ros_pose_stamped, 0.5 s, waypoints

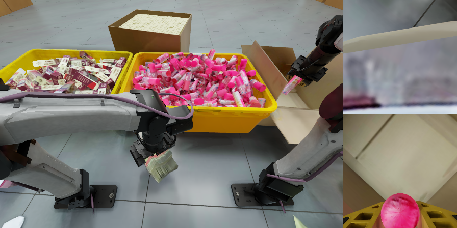R 383 -516 216, 34 -28 -90, -77 -64 -9, 29. L 115 73 112, 8 10 -99, 56 -83 -4, 79. Camera -87 13 566, 64 -1 -77, -1 -100 0
right_pose: {position: {x: 0.3825, y: -0.5159, z: 0.2164}, orientation: {x: 0.878, y: -0.423, z: 0.218, w: 0.052}}
right_gripper: {position: 0.0286}
left_pose: {position: {x: 0.1147, y: 0.0731, z: 0.1121}, orientation: {x: -0.954, y: -0.292, z: -0.053, w: 0.037}}
left_gripper: {position: 0.0792}

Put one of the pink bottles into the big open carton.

right_pose: {position: {x: 0.4010, y: -0.5353, z: 0.1563}, orientation: {x: 0.897, y: -0.375, z: 0.224, w: 0.067}}
right_gripper: {position: 0.0217}
left_pose: {position: {x: 0.0987, y: -0.0085, z: 0.0890}, orientation: {x: -0.962, y: -0.263, z: -0.065, w: 0.022}}
left_gripper: {position: 0.0723}
